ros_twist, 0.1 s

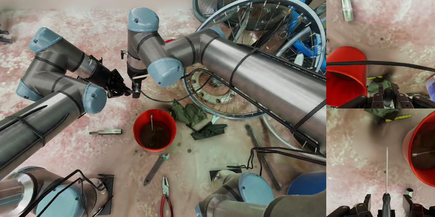R 407 95 235, 0 21 -98, -100 0 0, 57. L 407 133 229, 0 -56 -83, 100 0 0, 18. Camera 63 11 743, 44 -6 -89, -6 -100 3

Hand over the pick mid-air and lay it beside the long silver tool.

right_twist: {linear: {x: 0.002, y: -0.005, z: 0.015}, angular: {x: 0.00, y: 0.00, z: 0.00}}
right_gripper: {position: 0.056}
left_twist: {linear: {x: 0.000, y: 0.000, z: 0.000}, angular: {x: 0.00, y: 0.00, z: 0.00}}
left_gripper: {position: 0.000}
